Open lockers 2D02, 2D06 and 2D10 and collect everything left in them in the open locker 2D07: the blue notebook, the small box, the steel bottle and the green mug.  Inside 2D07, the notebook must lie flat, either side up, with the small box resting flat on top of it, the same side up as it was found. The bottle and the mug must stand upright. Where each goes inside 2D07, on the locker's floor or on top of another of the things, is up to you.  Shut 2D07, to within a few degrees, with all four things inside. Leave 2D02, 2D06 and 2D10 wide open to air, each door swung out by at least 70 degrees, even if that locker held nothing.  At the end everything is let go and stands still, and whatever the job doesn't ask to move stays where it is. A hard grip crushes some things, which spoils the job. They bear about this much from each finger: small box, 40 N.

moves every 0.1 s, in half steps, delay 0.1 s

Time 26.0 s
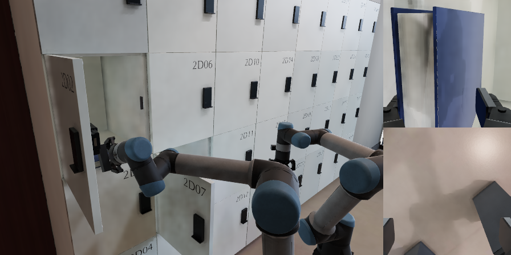C517 R625671571499600495600501497085 L418601485441540570474408530050

L501452499509500508500
L501458499507500507500
L500472500504500504460
L500484500503500503460
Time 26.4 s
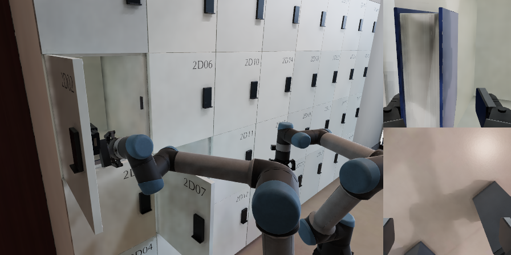C517 R625671571499600495600501497085 L418594485439534572478406526050

L500492500501500501460
L500492500501500501466
L500494500501500501475
L500494500501500501475
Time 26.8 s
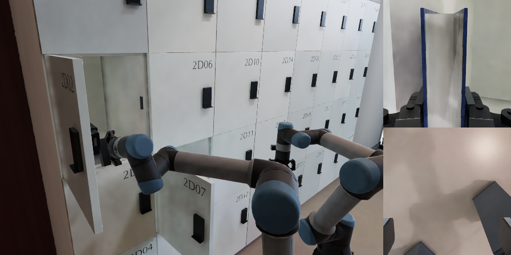C517 R625671571499600495600501497085 L418593485439533572479406525025

L500494500500500500475
L500496500
L513492490
L524488479
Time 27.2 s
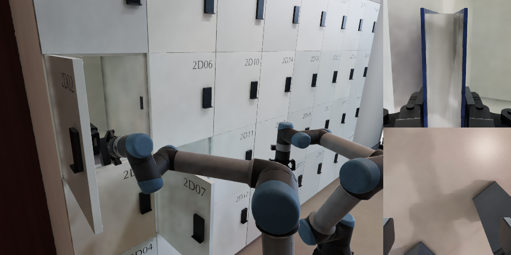C517 R625671571499600495600501497085 L418592485439533572478406525025

L532484470
L532482470
L523488480
L513494490
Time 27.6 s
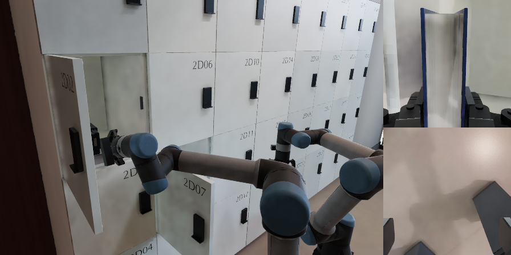C517 R625671571499600495600501497085 L422590480439533572478406525025

L504498499
L504498499
L504496499
L504496499
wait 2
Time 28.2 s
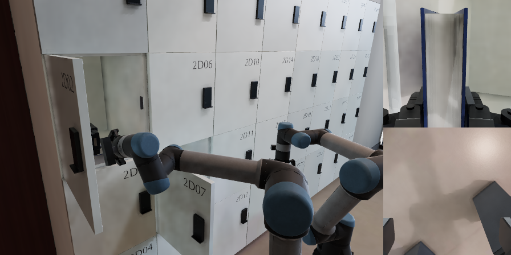C517 R625671571499600495600501497085 L423590480439533572478406525025

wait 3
L517494494500504500490
L537490488499508499490
L575480475496514499490
L600474467494518497490
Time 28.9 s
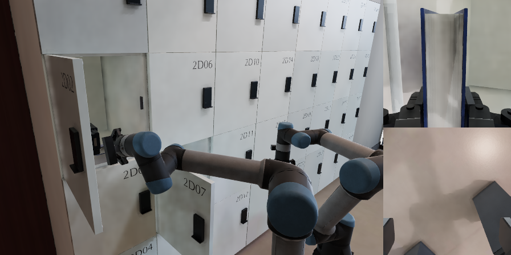C517 R625671571499600495600501497085 L427588478441533574479406526025

L621474462491524497490
L626480467490526496490
L629488478489528497490
L629492486490528496490
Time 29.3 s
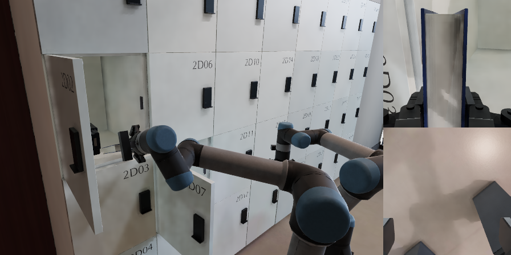C517 R625671571499600495600501497085 L449584472453539580481408534025

L627496505493530496490
L627498516496532496490
L628504536499534496490
L629510546500536497490
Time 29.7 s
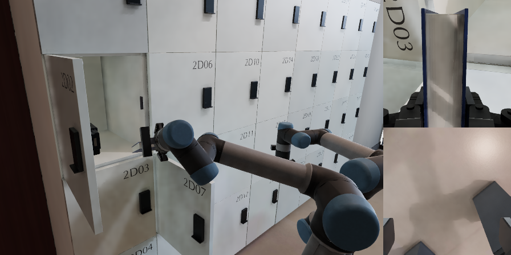C517 R625671571499600495600501497085 L472583473470543585487410541025

L625524567496536496490
L621536580491534497490
L602558596483524497490
L584572600477516497490
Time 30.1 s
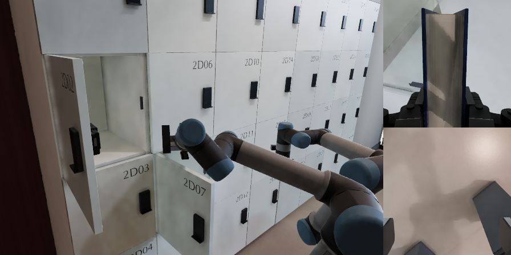C517 R625671571499600495600501497085 L494588485490546588494411546025

L560588607472504497490
L547592609469496497490
L532600613472484497490
L523600613473480496490
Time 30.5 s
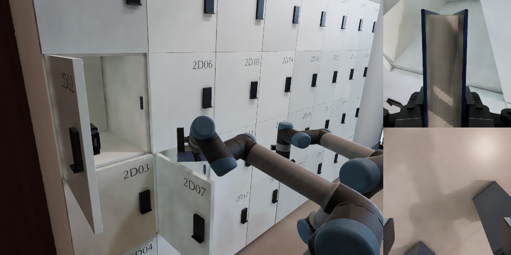C517 R625671571499600495600501497085 L506603504492561579494421561025

L515604613480474497490
L509604610483470497490
L501608610490466499490
L495612608496466499490
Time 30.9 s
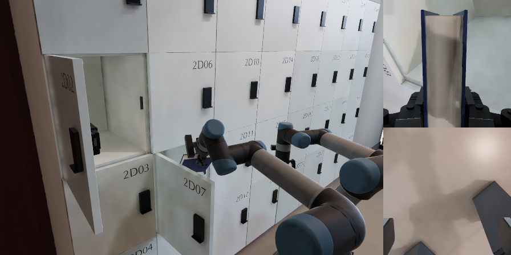C517 R625671571499600495600501497085 L508621523481571568482429568025

L488616603504470501490
L485620598509470503490
L482624595513472507490
L482626592514474508490
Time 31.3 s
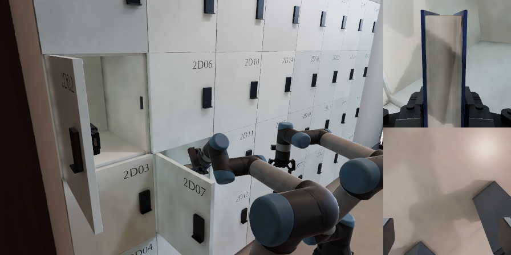C517 R625671571499600495600501497085 L506642541467569565469427562025

L481628588517478511490
L481630585520480511490
L482632581520482514490
L485632578520484514490
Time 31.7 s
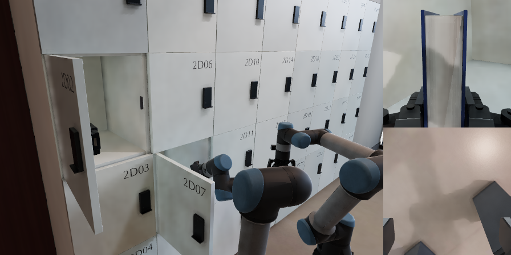C517 R625671571499600495600501497085 L503664557454559567467419548025

L489630574518486515490
L492628571520488514490
L483602565514494511490
L474578561510496507490
